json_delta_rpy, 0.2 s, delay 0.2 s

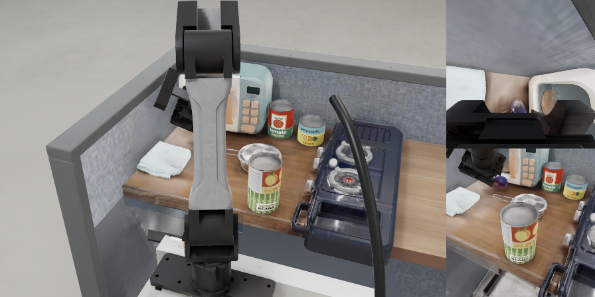R 436 178 29, 46 50 -73, 85 0 53, 48. Camera -505 -198 629, 79 28 -55, 33 -94 0

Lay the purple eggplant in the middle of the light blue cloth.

{"arm": {"grip": 0.31}}
